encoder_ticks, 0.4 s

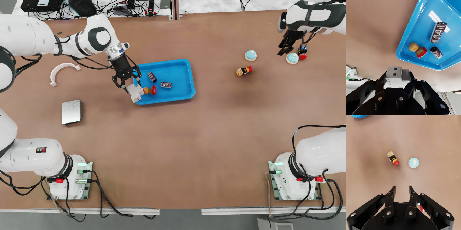R joints 0 8 -3 -125 9 134 -84, 559 -524 168, 3 11 -99, 97 -25 0, 46. L joints 3 18 -31 -122 -24 114 -44, 373 218 139, -52 -31 -80, 52 -85 -1, 68. Camera -144 -28 1029, 38 5 -92, 0 -100 -6
2049,2135,2016,627,2155,3570,1098,46,2086,2255,1698,661,1779,3350,1546,68

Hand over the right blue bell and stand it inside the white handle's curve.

1991,2212,1999,712,2211,3545,980,46,2118,2195,1705,608,1831,3286,1677,28
